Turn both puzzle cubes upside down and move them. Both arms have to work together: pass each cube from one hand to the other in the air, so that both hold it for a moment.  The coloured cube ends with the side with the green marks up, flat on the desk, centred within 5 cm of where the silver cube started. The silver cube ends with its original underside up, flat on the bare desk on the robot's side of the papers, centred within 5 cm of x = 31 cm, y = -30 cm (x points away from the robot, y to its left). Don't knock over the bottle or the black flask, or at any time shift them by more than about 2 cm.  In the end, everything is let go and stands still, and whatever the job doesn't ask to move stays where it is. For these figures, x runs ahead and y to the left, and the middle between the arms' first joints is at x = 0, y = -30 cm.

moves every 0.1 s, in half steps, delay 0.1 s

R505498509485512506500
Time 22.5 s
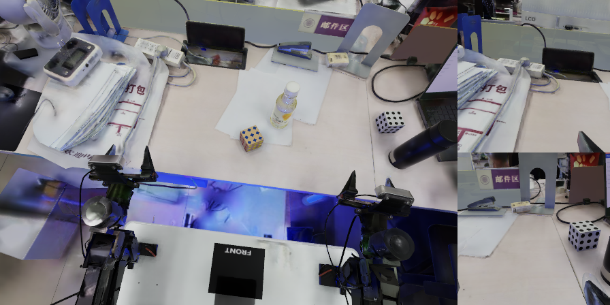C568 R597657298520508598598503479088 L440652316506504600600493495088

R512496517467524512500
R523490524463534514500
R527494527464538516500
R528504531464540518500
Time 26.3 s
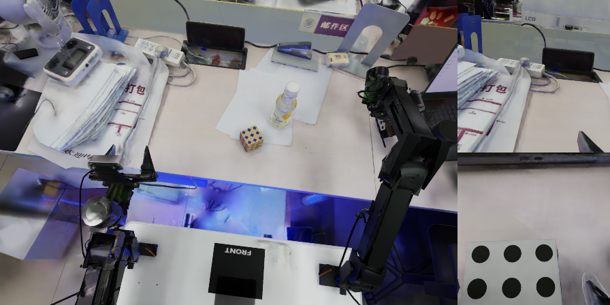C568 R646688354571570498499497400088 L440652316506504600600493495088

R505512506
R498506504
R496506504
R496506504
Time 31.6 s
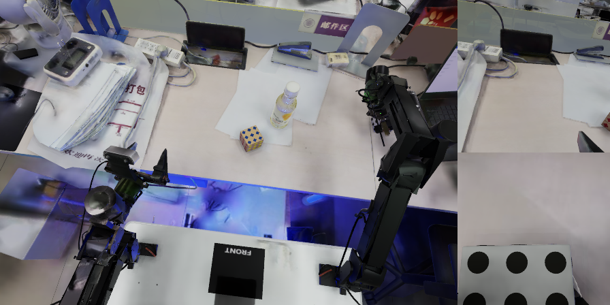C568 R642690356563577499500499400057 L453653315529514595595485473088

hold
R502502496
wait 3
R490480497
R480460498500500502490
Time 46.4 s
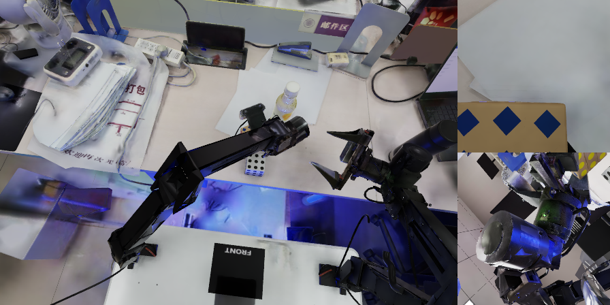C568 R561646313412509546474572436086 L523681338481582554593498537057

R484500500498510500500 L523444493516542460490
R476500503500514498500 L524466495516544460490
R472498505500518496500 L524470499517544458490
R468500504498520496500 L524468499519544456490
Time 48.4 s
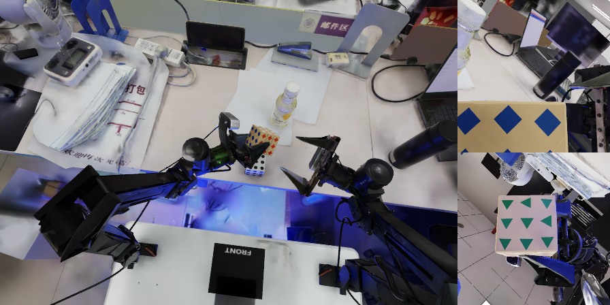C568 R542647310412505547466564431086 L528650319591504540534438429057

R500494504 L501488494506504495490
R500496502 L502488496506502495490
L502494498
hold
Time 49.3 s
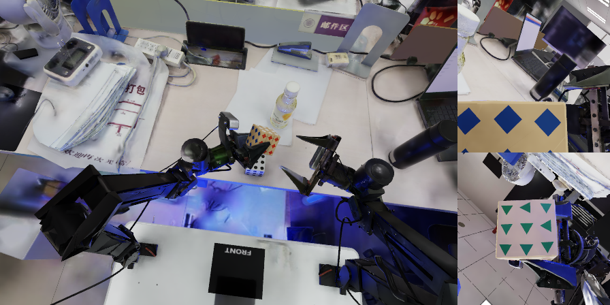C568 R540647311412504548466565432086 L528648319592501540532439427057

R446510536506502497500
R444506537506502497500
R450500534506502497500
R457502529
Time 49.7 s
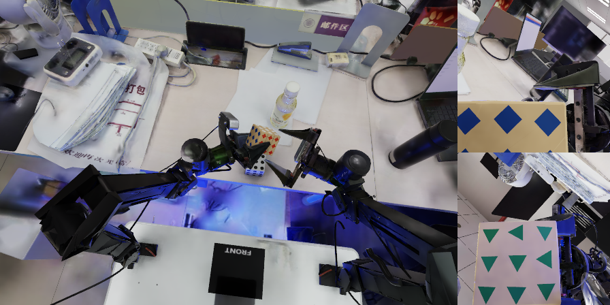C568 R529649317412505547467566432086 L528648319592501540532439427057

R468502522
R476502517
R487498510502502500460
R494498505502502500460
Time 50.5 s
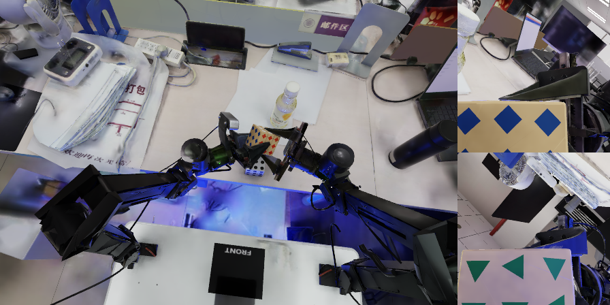C568 R524649321413505549467567434057 L528648319592501540532440427057

hold
hold
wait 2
L500498498498502500531
L498498498498502500531
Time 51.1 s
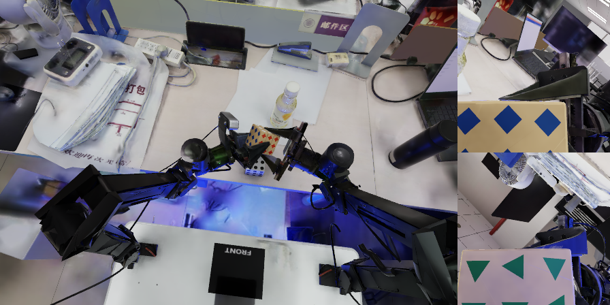C568 R524649321412505548467567434057 L528648319592501540532439427065

L475500491500500500522
L454504483
R524498497498504496490 L438504487
R546500495497506492490 L433502492
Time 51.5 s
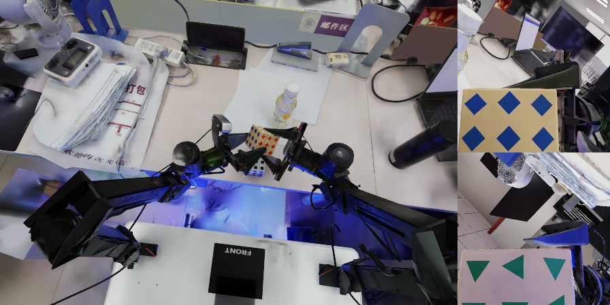C568 R525649320412505548468567434057 L521648316592500539531439427087

R573506508494514479490 L442504507
R589514520490518467490 L458506519
R597520535489522457490 L477508513
R595526539486524451490 L492506503
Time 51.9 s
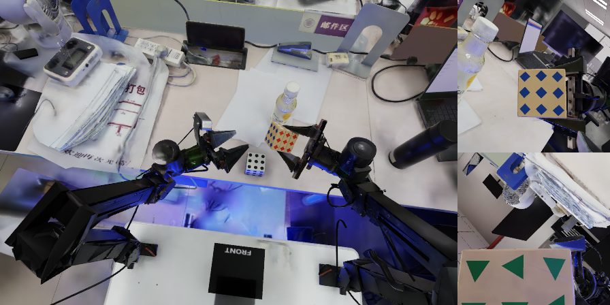C568 R542649325421522558472571435057 L512647319592499540532440427087

R592530544484526449490 L500508498
R590528544484526449490 L498508500
R590528546484524449490 L498506500
R590530544484524447490 L498506500
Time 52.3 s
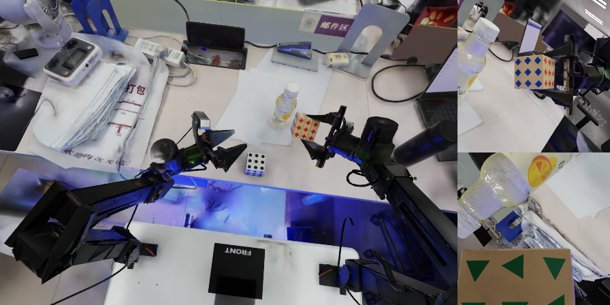C568 R559652335443548567483572433057 L512647319592499539531440426087

R591530542482524448490 L498506500
R595530539482522450490 L500506500
R599530537478522450490 L500504500
R600532533476522448490
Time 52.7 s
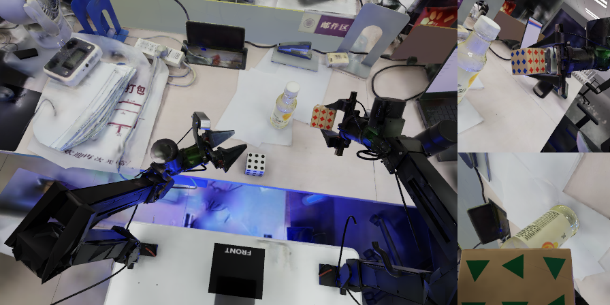C568 R576657344472569567496568427057 L512648319592500539531439427087

R600532529474520451490
R601534525472518451490
R603534520468518453490
R605534516466518454490
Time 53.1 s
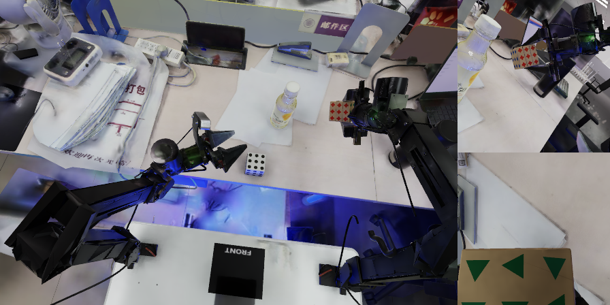C568 R594662351502583556506556417057 L512648319592500539531439427087

R604536510464516454490
R605536506462516454490
R607538502461516454490
R609538500459516454490
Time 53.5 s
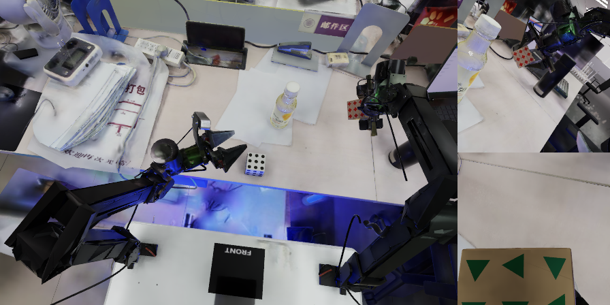C568 R611668355527588539510538408057 L512648319592500539531439427087

R608544498459516454490
R610548495459514456490
R597550489465512462490
R587548486470512467490
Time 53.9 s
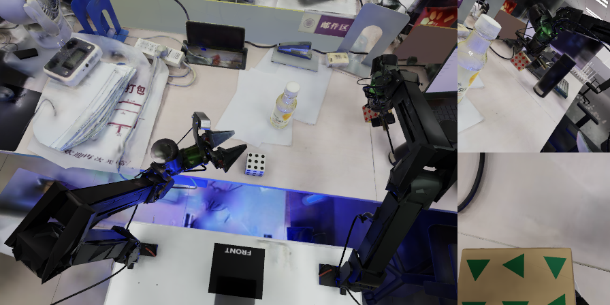C568 R630679358551585516509513401057 L512648319592500539531439427087

R567540486477508474490
R551538484484506480490
R535528486490504487490
R527520489495504489490
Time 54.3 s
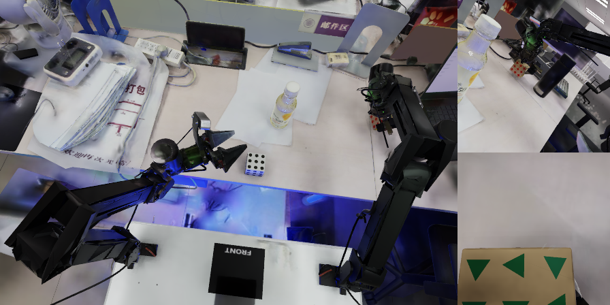C568 R641689357561579504506501400057 L512648319592500539531439427087

R517508488495502493490
R511498489495502493490
R507498489496502496490
R507498489496502496490
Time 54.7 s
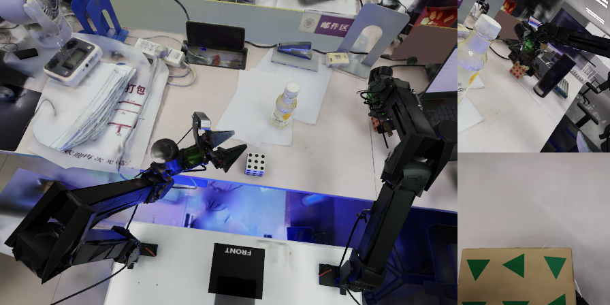C568 R643690357563578504506500400057 L512648319592500539531439427087

R505498489496502496490
R505498489496502496490
R505498489496502496490
R505498491
R503498494
hold
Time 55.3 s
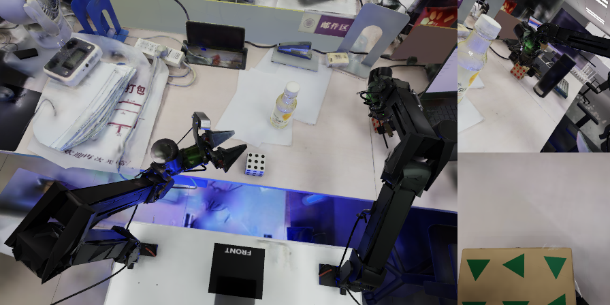C568 R643690356564577502505498400057 L512648319592500539531439427087

hold
hold
hold
R498498500500500500531
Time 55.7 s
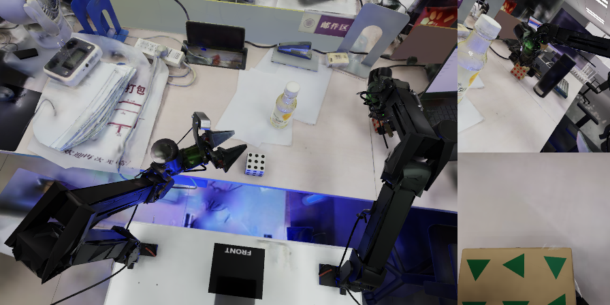C568 R643690356564577502505498400057 L512648319592500539531439427087

R498498500500500500531
R484480500500500500523
R470462499502500500505
R456444501
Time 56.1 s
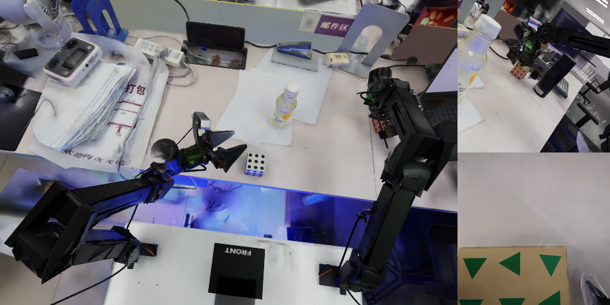C568 R641688355564577501505497400086 L512648319592500539531439427087

R448438502
R453446497
R459454497
R477472497
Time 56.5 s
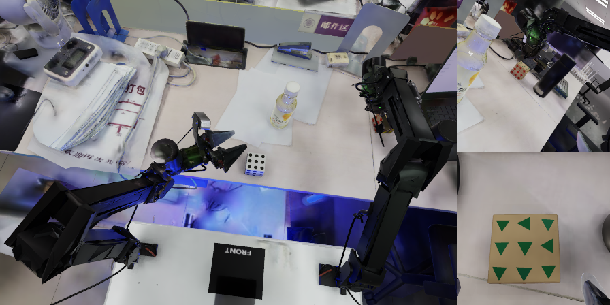C568 R633677355564577502506498400086 L512648319592500539531439427087

R492488497
hold
hold
hold
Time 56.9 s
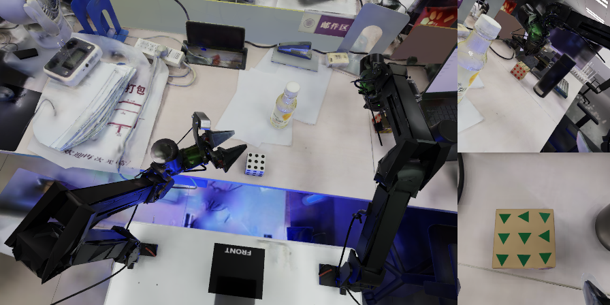C568 R632676355564577502505498400086 L512648319592500539531439427087

hold
hold
hold
hold
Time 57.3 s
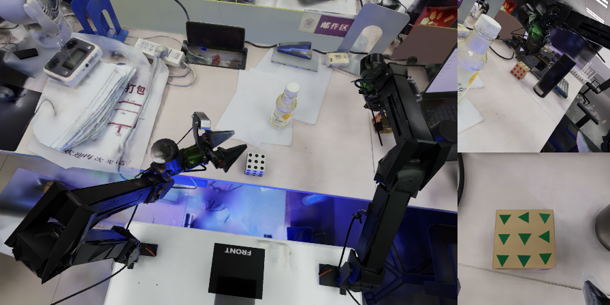C568 R632676355564577502505498400086 L512648319592500539531439427087

hold
hold
hold
hold
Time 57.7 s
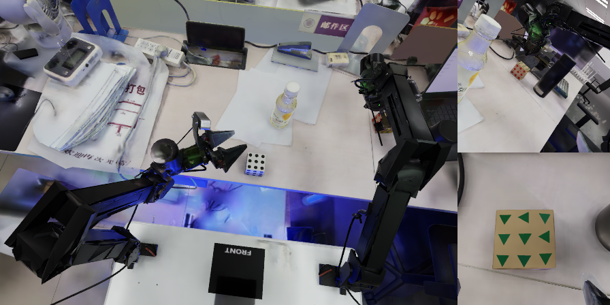C568 R632676355564577502505498400086 L512648319592500539531439427087

hold
hold
hold
hold
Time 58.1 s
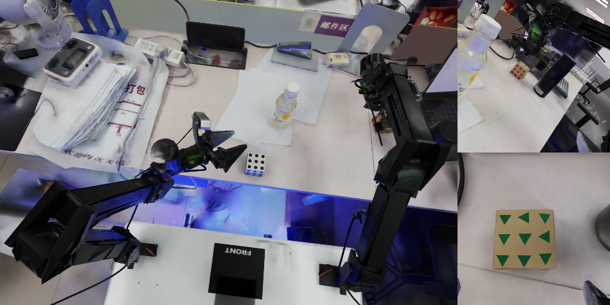C568 R632676355564577502505498400086 L512648319592500539531439427087

done
